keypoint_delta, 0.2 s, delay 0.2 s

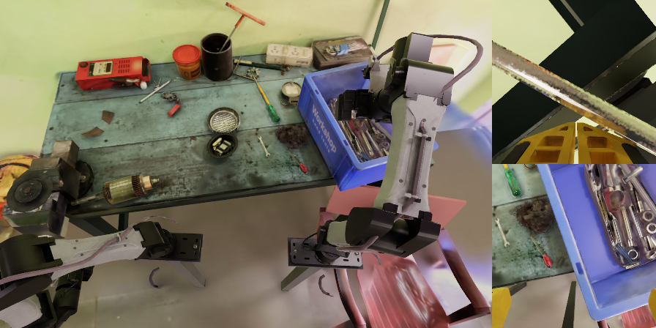R 292 540 446, 1 88 47, 100 1 -5, 94. L -487 863 199, -26 33 91, -79 -62 0, 0. Camera 846, 1 87 49, 100 -1 0

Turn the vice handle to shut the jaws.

R500500500500500500500500500 L445528497497495499497495500
